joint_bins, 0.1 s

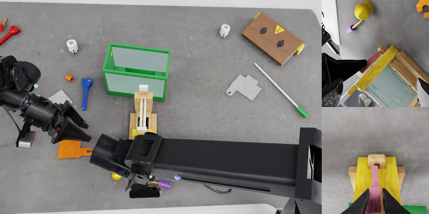R joints 69 106 73 -46 31 -112, 219 6 67, 50 -3 -87, 5 100 0, 10. L joints -3 103 66 -70 53 -120, 252 144 101, -24 -78 -57, 73 25 -64, 70. Camera 1 4 704, 46 -7 -89, -4 -100 5

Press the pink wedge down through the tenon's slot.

128 129 127 130 128 128 0 128 128 128 128 128 128 157
